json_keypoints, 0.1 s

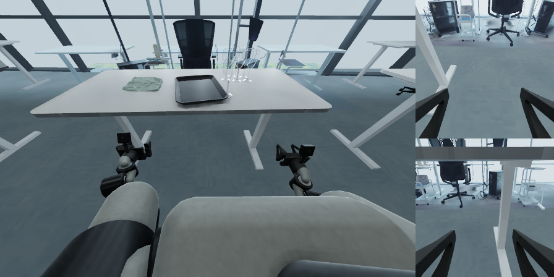R 436 -334 -110, 100 -1 0, -1 -100 0, 71. L 456 396 -105, 96 9 -27, 9 -100 0, 89. Base. Camera 65 59 337, 69 -1 -72, -1 -100 0
{"right": {"points": [315.8, -333.0, -110.4, 436.0, -288.1, -109.9, 435.5, -379.3, -109.6]}, "left": {"points": [340.3, 385.9, -72.9, 460.5, 341.9, -105.0, 450.7, 450.8, -104.5]}, "base": [0.0, 0.0, 0.000]}

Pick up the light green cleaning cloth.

{"right": {"points": [315.8, -333.0, -96.4, 436.0, -287.5, -95.9, 435.6, -379.7, -95.7]}, "left": {"points": [340.4, 385.9, -58.7, 460.5, 341.9, -91.1, 450.7, 450.8, -90.6]}}
